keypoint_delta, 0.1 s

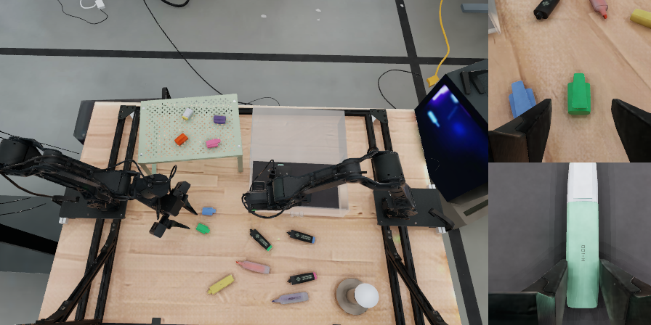R 112 1004 348, 5 87 49, 100 -1 -8, 23. L -176 976 236, 72 61 -34, -42 -1 -91, 45. Camera 1032, -1 91 40, 100 1 0

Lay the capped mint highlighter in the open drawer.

R500500500487500501513500499 L506509497496501496500501503
